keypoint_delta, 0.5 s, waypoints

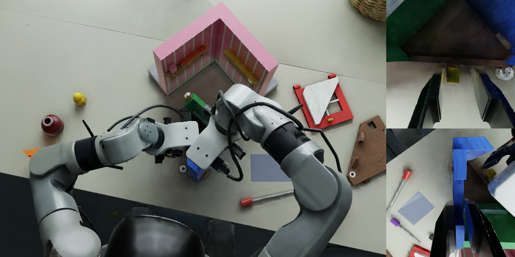R 48 804 173, -16 97 -19, -76 1 65, 10. L -26 903 197, 47 88 6, 7 4 -100, 30. Camera 936, 0 97 25, 100 0 0

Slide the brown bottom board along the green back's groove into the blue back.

R500500500491500506506500493 L476515501535477498532479506
